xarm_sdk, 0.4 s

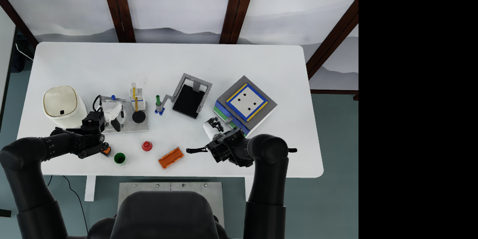R 449 -250 58, 25 -75 -61, 22 66 -72, 57, tips -55 116 179, -60 191 193, -61 125 142, -81 131 131, -100 135 121. L 467 167 88, -4 -46 -89, 100 2 -5, 28, tips 44 110 194, 51 167 207, 49 121 147, 71 121 140, 92 120 134. Camera 59 -41 1165, 36 -1 -93, 0 -100 1
right.set_servo_cartesian([449.3, -249.5, 57.6, -130.5, 19.4, -177.4])
right.set_gripper_position(537)
right.move_thumb(-54.9, 115.9, 178.9)
right.move_index(-60.3, 190.8, 192.8)
right.move_middle(-60.6, 125.3, 141.7)
right.move_ring(-80.6, 130.7, 131.3)
right.move_little(-100.4, 135.3, 121.4)
left.set_servo_cartesian([467.2, 167.1, 88.4, -176.5, 27.3, 92.5])
left.set_gripper_position(253)
left.move_thumb(44.0, 109.5, 194.1)
left.move_index(51.0, 166.8, 206.5)
left.move_middle(48.6, 120.5, 146.9)
left.move_ring(70.6, 121.0, 139.8)
left.move_little(92.1, 120.3, 134.1)

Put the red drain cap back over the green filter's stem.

right.set_servo_cartesian([449.2, -249.5, 57.5, -130.5, 19.4, -177.4])
right.set_gripper_position(579)
right.move_index(-60.3, 190.5, 192.9)
left.set_servo_cartesian([398.1, 75.1, 81.5, -169.8, 40.1, 88.8])
left.set_gripper_position(310)
left.move_thumb(44.0, 110.2, 194.1)
